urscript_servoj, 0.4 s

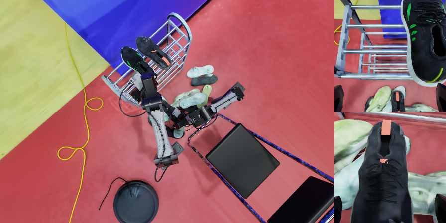R joints 77 167 78 19 42 60, 203 56 158, 71 8 -70, 14 -99 3, 98. L joints -30 104 104 -53 -20 -25, 431 122 664, 66 1 -75, 2 -100 0, 97. Camera 193 150 1432, 4 -4 -100, -70 -72 0
servoj([1.3404, 2.9202, 1.3567, 0.3240, 0.7352, 1.0527]) # right
rq_move(0) # right
servoj([-0.5317, 1.8106, 1.8067, -0.9266, -0.3515, -0.4316]) # left
rq_move(2) # left

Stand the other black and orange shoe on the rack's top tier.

servoj([1.3374, 2.9250, 1.3888, 0.3096, 0.7476, 1.0636]) # right
rq_move(0) # left
